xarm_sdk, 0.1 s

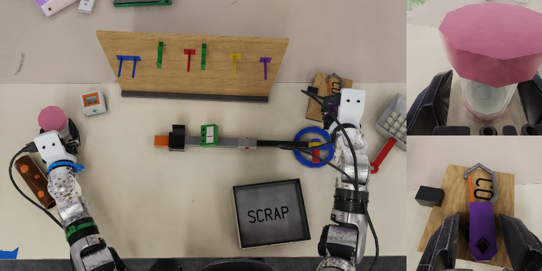R 425 -265 51, 82 -5 -57, -6 -100 0, 38. L 379 365 29, 92 28 -28, 30 -95 1, 56. Camera 72 33 959, 29 0 -96, 0 -100 0
right.set_servo_cartesian([424.9, -265.3, 51.5, 179.8, -55.5, -3.6])
right.set_gripper_position(398)
left.set_servo_cartesian([379.1, 365.1, 29.0, 177.5, -73.6, 19.7])
left.set_gripper_position(588)

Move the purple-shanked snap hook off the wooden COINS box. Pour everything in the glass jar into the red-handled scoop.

right.set_servo_cartesian([424.8, -263.9, 50.5, 180.7, -55.5, -4.3])
right.set_gripper_position(0)
left.set_servo_cartesian([381.3, 363.1, 29.9, 180.5, -73.9, 16.3])
left.set_gripper_position(153)
